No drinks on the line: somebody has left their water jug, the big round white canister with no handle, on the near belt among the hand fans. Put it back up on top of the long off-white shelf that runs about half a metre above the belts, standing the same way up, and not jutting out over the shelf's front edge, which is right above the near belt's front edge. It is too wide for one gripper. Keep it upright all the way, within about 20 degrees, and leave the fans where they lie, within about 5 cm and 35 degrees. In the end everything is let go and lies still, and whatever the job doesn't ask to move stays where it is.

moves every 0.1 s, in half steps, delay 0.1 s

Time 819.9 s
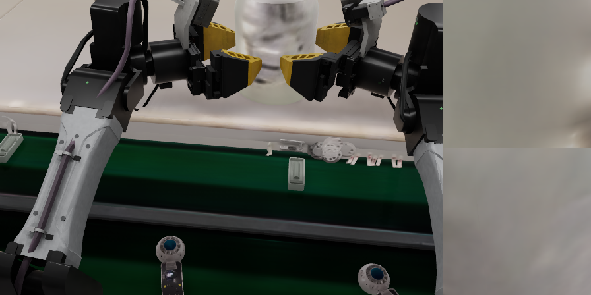C536 R526579419413497549549500587092 L512583416596500528528499404084

R477518460491472499490 L509510462496520502490
R477518460491472499490 L509510462496520502490
R477518460491472499490 L509508462497520500490
R477516460491472499490 L510506465499520502491
R475516458491472499490 L512508465497520500493
R475516458493472500490 L512506465499520502494
R475516458493472500490 L512506465497520500494
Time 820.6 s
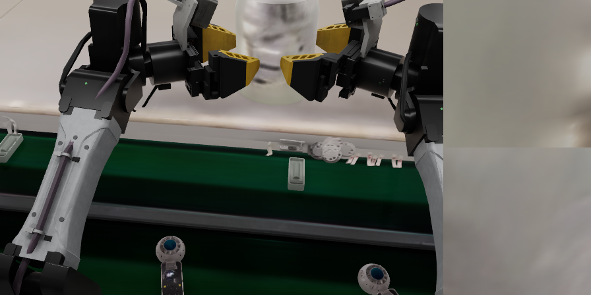C536 R527579419413497549549501587092 L511583416596500529529498404078

R475516458491472499490 L512506465497520500504
R475516458492472497490 L512506465497520500500
R475516458492470497490 L512506465497520500500
R474514460492470497490 L511506466497520500500
R474514460492470497490 L512506465497520500500
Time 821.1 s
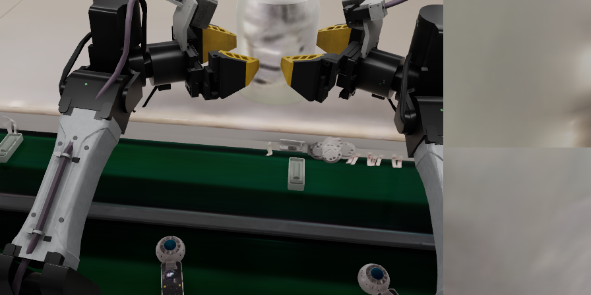C536 R527580419413497550550501587092 L511583416596500529529498404076

R474514460494470498490 L512504465497520500500
R473512459496470499490 L511504466497520500500
R473514459494470498490 L511504466497520500500
R500500500500500500490 L500500500500500500500
hold
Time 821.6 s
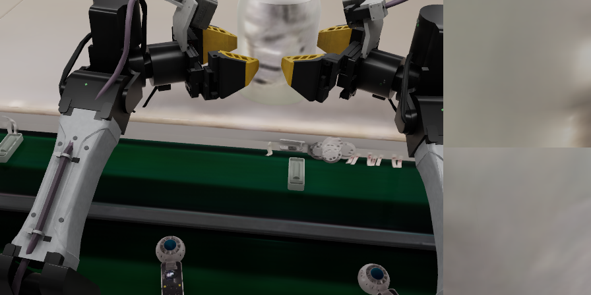C536 R527580419414497550550502587092 L511583416596500529529498404074

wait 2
R498502499500498500514 L501500498500500500520
R497500498 L501500498500500500520
R500502497 L497500500500500500511
L492498504
L492498504
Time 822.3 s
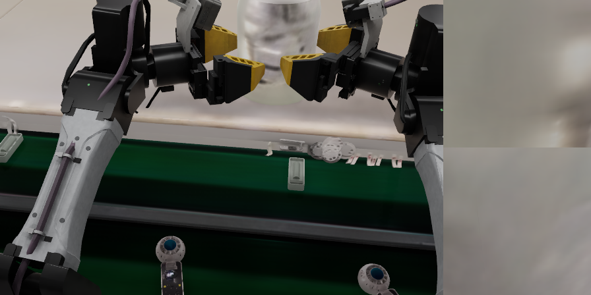C536 R527580419414497551551502586093 L512584415596500527527498404093

L492498504
R501502496 L492498504
R501502496 L491498503
R511500491 L481496499
R520498485 L475494494
R538492473 L456488489
R551486465 L444482486
R555480460 L442476482
R550484474496506502500 L457472475506498499500
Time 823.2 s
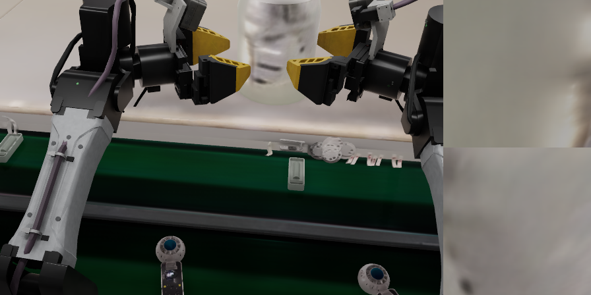C536 R529579415411496546546499589093 L507585416596502526526495404093

R548492490493508503500 L464466468508498499500
R549496500491510503500 L467462467511498498500
R550496505491514503500 L467458467511496498500
R548492504493514503500 L470460467511496498500
R545486502496514502500 L471460468511496498500
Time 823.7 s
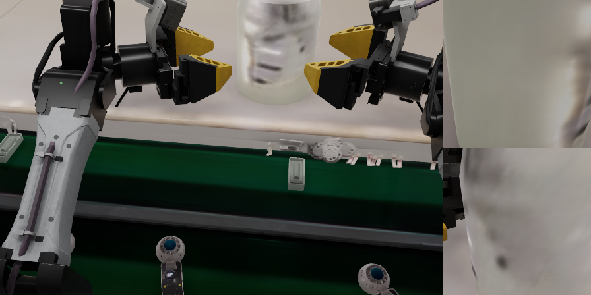C536 R533577411410497543543500590093 L501585415597502525525493403093

R544484499498514503500 L473458469513494499500
R543484501498514503500 L473458469513494499500
R542486503497514505500 L475458470513494499500
R537486504495514504500 L481462472513494499500
R533490506495514504500 L487464474513494499500
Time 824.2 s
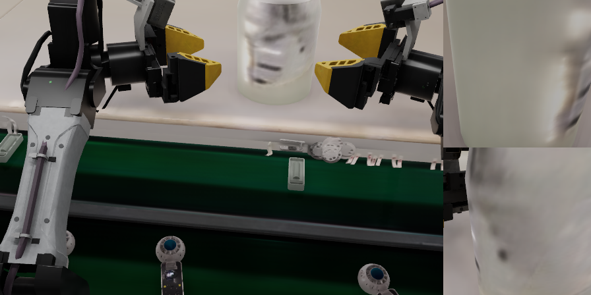C536 R536576409410497543543500590093 L498583414597502525525492404093

R531490507495516504500 L488466475513494499500
R532490510498516503500 L488466475513494499500
R532490510498516503500 L490466476513494499500
R524490507498514503500 L490468479513494499500
R514490505499510502500 L494478488508496499500
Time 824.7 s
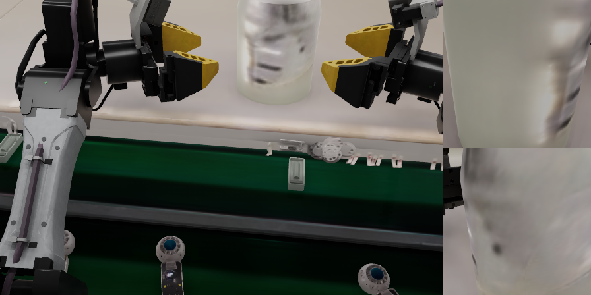C536 R538576409411497545545502589093 L497581411597501525525495403093

R509492501500508500500 L496490499
R506496502 L498502510
R504502505 L499506512
R502502504 L499506512
R500504503 L500506510
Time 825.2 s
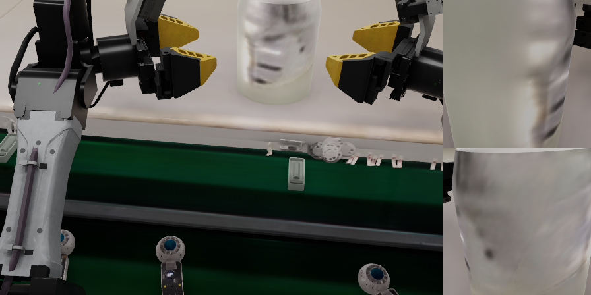C536 R540575409413497548548502587093 L496578409597499526526498403093

L500506510
L500506510
L500506510
L501506508
L500506507
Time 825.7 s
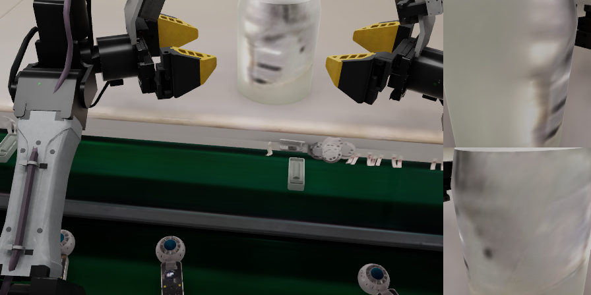C536 R540575409413497549549502587093 L496578409596499526526498404093

L500506507
L499504504
L500504503
hold
hold
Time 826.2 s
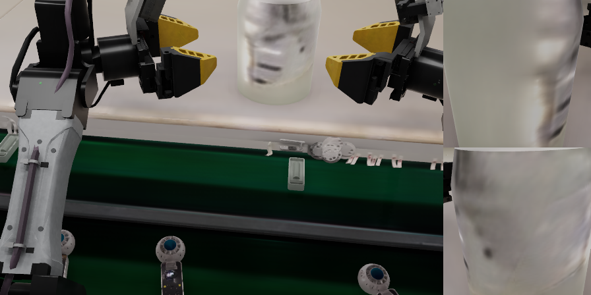C536 R540575409413497549549501587093 L496578410596499527527498404093

hold
hold
hold
hold
hold
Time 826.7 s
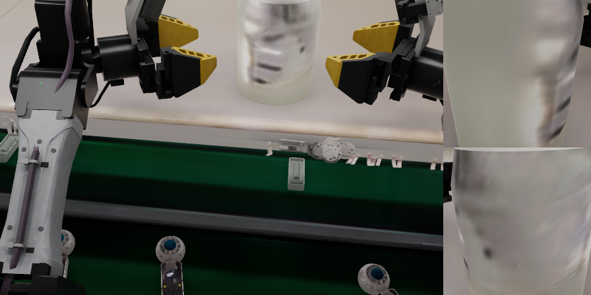C536 R540575409413497549549501587093 L496578410596499527527498404093

hold
hold
hold
hold
hold
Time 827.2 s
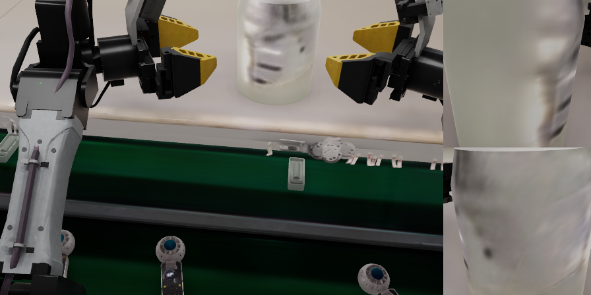C536 R540575409413497549549501587093 L496579410596500527527498404093

done
